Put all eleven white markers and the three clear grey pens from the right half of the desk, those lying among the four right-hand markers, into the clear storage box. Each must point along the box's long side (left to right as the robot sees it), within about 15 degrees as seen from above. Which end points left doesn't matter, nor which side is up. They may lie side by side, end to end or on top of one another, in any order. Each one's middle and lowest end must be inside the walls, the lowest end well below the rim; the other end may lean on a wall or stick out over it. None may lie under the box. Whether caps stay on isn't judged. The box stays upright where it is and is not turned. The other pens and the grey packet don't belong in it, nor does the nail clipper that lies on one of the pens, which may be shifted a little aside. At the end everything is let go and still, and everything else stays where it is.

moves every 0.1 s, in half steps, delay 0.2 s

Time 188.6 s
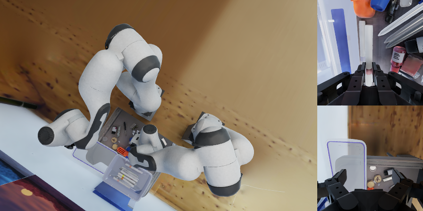C581 R395762250500600500549500587085e478651320 L475798214487586451546549574011e552654239

L493404481518502495490e577488615
L495436490514504499490e553494567
L496466499509504502490
L502494504504504501490
L505510507507502498490
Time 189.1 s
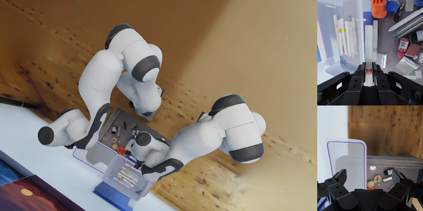C581 R395762250500600500549500587085e478651320 L474782210489589457547543577011e563651258

L503514505507502498490
L502512504507502498490
L500510503506502500490
L499508504
L496508505
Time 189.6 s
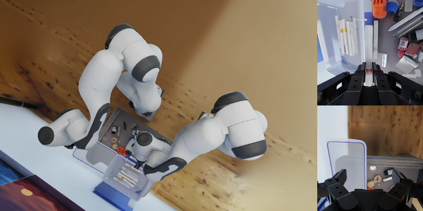C581 R395762250500600500549500587085e478651320 L475783211488590458547542577011e564651259

L496506505
L496506505
L497506503
L496506502
L497504500
